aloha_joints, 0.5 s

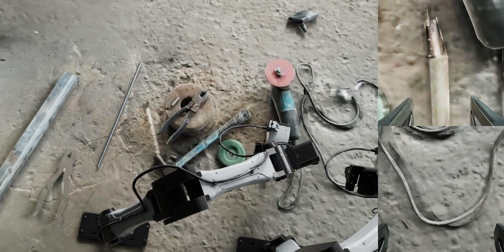R joints -50 82 66 -56 -21 -47, 242 -427 148, 47 1 -88, 0 -100 -1, 98. L joints -62 131 108 -53 -18 -57, 281 -189 47, 38 -7 -92, -5 -100 6, 54. Camera 47 17 1049, 27 4 -96, 15 -99 0
[-1.082, 2.287, 1.892, -0.919, -0.306, -0.997, 0.55, -0.880, 1.423, 1.156, -0.985, -0.371, -0.819, 1.00]

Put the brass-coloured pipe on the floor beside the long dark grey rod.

[-1.082, 2.294, 1.896, -0.933, -0.322, -1.002, 0.56, -0.880, 1.423, 1.156, -0.985, -0.371, -0.819, 1.00]
